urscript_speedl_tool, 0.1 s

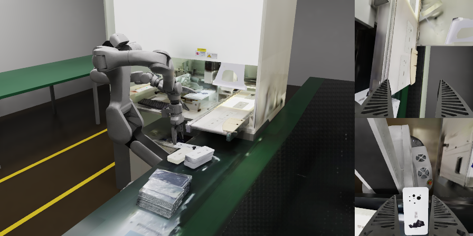R 5 836 1888, 9 100 -3, 45 -1 89, 85. L 93 617 2003, 86 38 -34, 36 -93 -11, 119. Camera 876, 0 34 94, 100 0 0

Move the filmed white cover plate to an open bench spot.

speedl(in_tool([0.000, -0.004, -0.003, 0.00, 0.00, 0.00]), a=5) # right
rq_move(71) # right
speedl(in_tool([0.000, 0.000, 0.000, 0.00, 0.00, 0.00]), a=5) # left
rq_move(3) # left
